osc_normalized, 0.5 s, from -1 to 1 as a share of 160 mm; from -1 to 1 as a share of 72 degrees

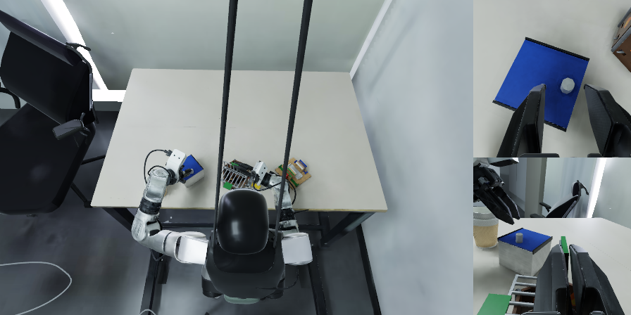R 328 20 137, 43 90 11, 89 -44 13, 4. L 325 207 116, 62 -37 -69, -50 -87 2, 31. Camera -163 33 1019, 51 -1 -86, 1 -100 2

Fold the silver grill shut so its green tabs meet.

[-0.210, 0.101, -0.143, -0.214, -0.432, 0.007, 0.99, -0.001, 0.001, -0.003, 0.000, 0.001, 0.002, 0.26]
